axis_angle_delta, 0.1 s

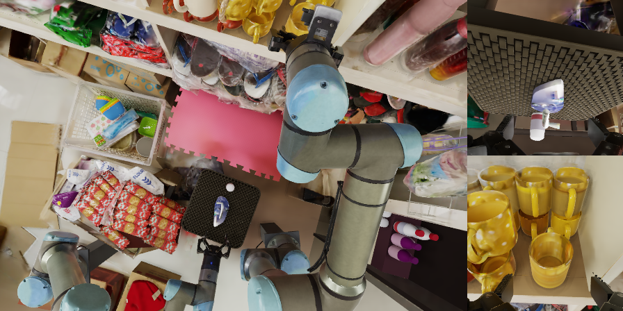R 655 -425 656, 67 -23 -71, -32 -95 0, 88. L 102 -179 -15, 79 -21 -58, 26 97 0, 87. Camera 372 -231 1202, 6 -4 -100, -8 -100 4

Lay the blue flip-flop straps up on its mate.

right position: 0.0 0.0 0.0
left position: 0.3 0.0 -0.3; rotation: 0.03 -0.77 -0.64 0.5; gripper: 8.8
